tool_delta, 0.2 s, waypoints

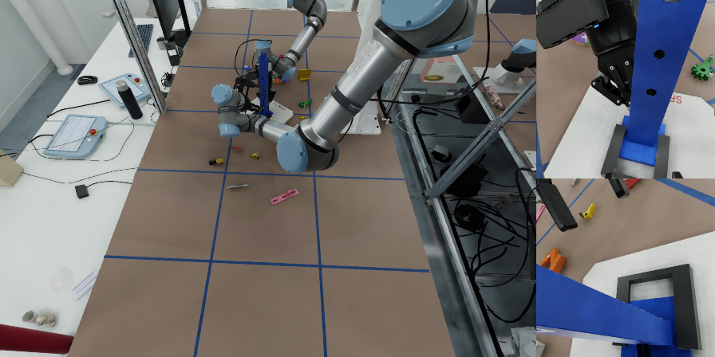R -4 964 1118, 7 74 -67, -67 53 52, 1. L -70 887 1022, 34 74 58, 89 -5 -45, 52. Camera 1006, 0 82 57, 100 0 0

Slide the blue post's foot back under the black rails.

R519501509500500500499 L500500500500500500499
